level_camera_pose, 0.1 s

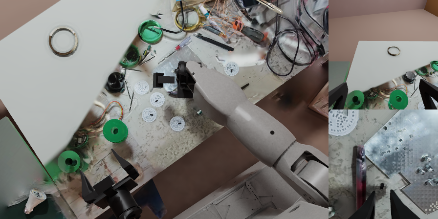R 80 1463 227, 1 100 0, 2 0 100, 19. L -152 1169 -12, -52 35 78, 82 -3 56, 90. Camera 1485, 1 99 10, 100 -1 0
R520866307501600500502500600019 L462792247448535578582497556090

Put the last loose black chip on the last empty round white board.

R519868306501600500502500600020 L462792247448535578582497557089
